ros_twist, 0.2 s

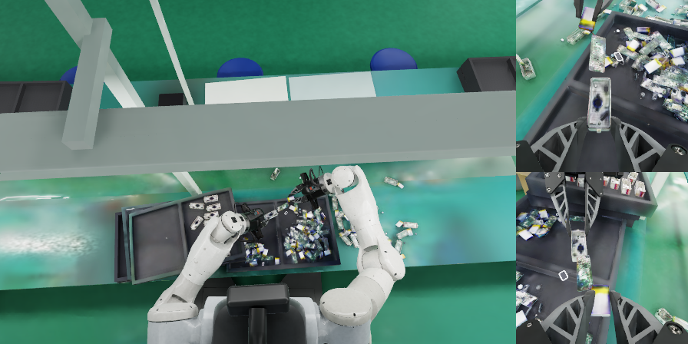R 419 -160 151, -9 73 -68, 95 26 16, 18. L 352 -43 122, 26 -59 -77, -91 -41 1, 22. Camera 78 -1 1315, 37 -2 -93, -6 -100 0

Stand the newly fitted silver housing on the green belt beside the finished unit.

right_twist: {linear: {x: -0.010, y: 0.019, z: -0.008}, angular: {x: -0.01, y: 0.01, z: 0.02}}
right_gripper: {position: 0.002}
left_twist: {linear: {x: 0.016, y: -0.022, z: -0.017}, angular: {x: 0.01, y: -0.01, z: 0.01}}
left_gripper: {position: 0.007}
